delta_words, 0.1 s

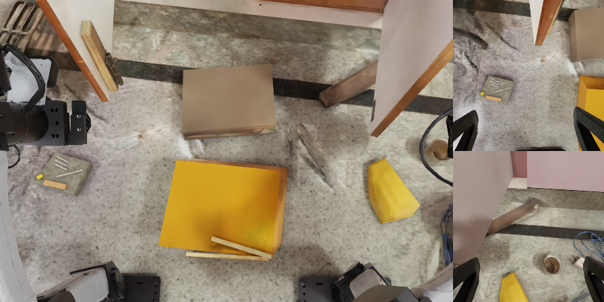R 430 568 273, 3 56 83, 100 0 -4, 98. L -292 566 275, -1 89 45, 100 1 0, 98. Camera 872, 0 93 36, 100 1 0

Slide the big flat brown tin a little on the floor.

R left 7 down 3 near 3 tipnear 1 ccw 1 tipleft 1 L right 6 down 4 tipright 1
